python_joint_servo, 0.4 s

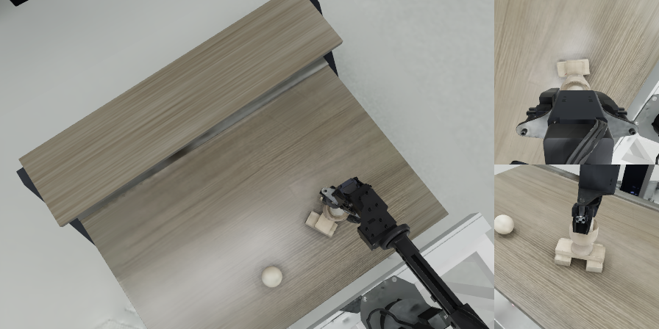R joints -1 -6 28 -1 67 65, 256 -4 101, 0 -1 -100, -91 -42 1, 46. Camera 284 185 934, 16 -10 -98, -53 -85 0
arm.servo_j([-0.022, -0.107, 0.494, -0.026, 1.176, 1.136])
arm.gripper.move(0.046)

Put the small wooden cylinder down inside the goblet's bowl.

arm.servo_j([-0.095, -0.157, 0.362, -0.022, 1.346, 1.062])
arm.gripper.move(0.056)
